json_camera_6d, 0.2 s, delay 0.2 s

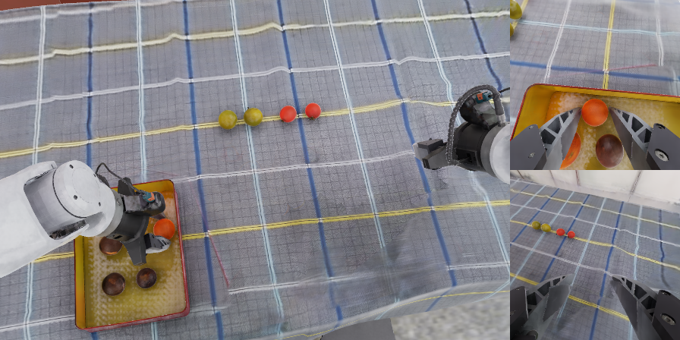R 293 -45 815, -22 -16 96, 92 -35 15, 60. L -165 107 912, 41 27 87, 26 88 -39, 42. Camera 901, 0 -40 -92
{"right": {"position": [0.293, -0.045, 0.815], "rotation": [-0.314, -0.922, -0.226, 0.924, -0.352, 0.152], "gripper": 0.060}, "left": {"position": [-0.165, 0.107, 0.912], "rotation": [0.875, -0.387, -0.292, 0.261, 0.883, -0.390], "gripper": 0.042}}

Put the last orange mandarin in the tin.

{"right": {"position": [0.292, -0.045, 0.815], "rotation": [-0.314, -0.922, -0.225, 0.924, -0.352, 0.151], "gripper": 0.060}, "left": {"position": [-0.181, 0.085, 0.850], "rotation": [0.867, -0.406, -0.288, 0.284, 0.879, -0.384], "gripper": 0.060}}
